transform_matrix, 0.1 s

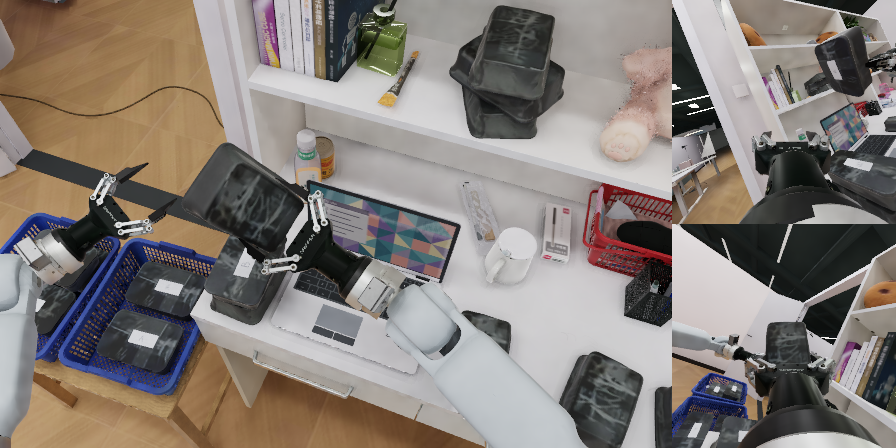R 504 189 369, 31 93 18, 81 -36 46, 100. L 574 412 268, 83 -54 12, -46 -79 -39, 82. Camera 87 -55 1003, 55 16 -82, 27 -96 0
right matrix: -0.493 0.813 0.310 0.504 -0.004 -0.359 0.933 0.189 0.870 0.459 0.180 0.369; gripper: 0.100
left matrix: -0.308 -0.463 0.831 0.574 -0.273 -0.794 -0.543 0.412 0.912 -0.394 0.118 0.268; gripper: 0.082

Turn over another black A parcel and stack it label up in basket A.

right matrix: -0.497 0.812 0.306 0.503 -0.014 -0.359 0.933 0.191 0.868 0.460 0.190 0.373; gripper: 0.059
left matrix: -0.306 -0.466 0.830 0.574 -0.273 -0.793 -0.545 0.412 0.912 -0.393 0.115 0.268; gripper: 0.083
